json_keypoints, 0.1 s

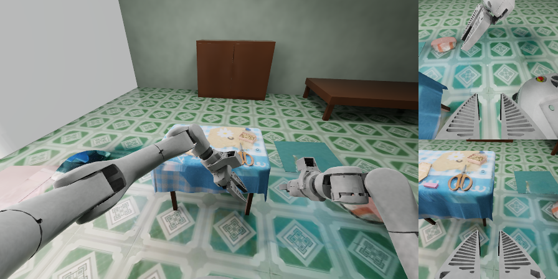R 542 -312 84, 64 -2 -77, -3 -100 0, 41. L 509 -121 75, -14 -62 -77, -98 22 0, 46. Base. Camera 41 22 649, 84 0 -54, 0 -100 0
{"right": {"points": [464.9, -310.2, 176.0, 542.4, -281.3, 83.9, 540.8, -342.7, 83.7]}, "left": {"points": [526.0, -46.4, 167.2, 477.0, -114.2, 75.0, 541.6, -128.6, 75.0]}, "base": [0.0, 0.0, 0.000]}

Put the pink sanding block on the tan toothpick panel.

{"right": {"points": [464.8, -310.2, 176.0, 542.4, -281.1, 83.8, 540.8, -342.9, 83.7]}, "left": {"points": [526.0, -46.4, 167.2, 476.1, -114.0, 75.1, 542.5, -128.8, 75.0]}, "base": [7.5, 3.1, 0.000]}
